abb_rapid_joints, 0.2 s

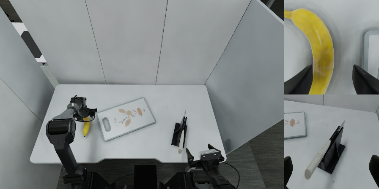R joints 3 0 -30 5 64 -10, 101 -281 265, 87 13 -48, 18 -98 6, 100. L joints 6 110 -67 0 47 -14, 361 337 63, 6 3 -100, 33 -94 0, 53. Camera -135 -1 1050, 57 -2 -82, 0 -100 2
T_ROB_R: MoveAbsJ [3.2,-0.5,-29.8,5.4,64.1,-10.4], vmax, fine, tool0;
T_ROB_R: g_MoveTo 99.8;
T_ROB_L: MoveAbsJ [6.0,109.7,-67.4,0.4,47.3,-14.2], vmax, fine, tool0;
T_ROB_L: g_MoveTo 52.8;

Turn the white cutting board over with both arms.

T_ROB_L: MoveAbsJ [0.9,109.6,-67.9,0.4,50.3,-20.3], vmax, fine, tool0;
T_ROB_L: g_MoveTo 54.0;
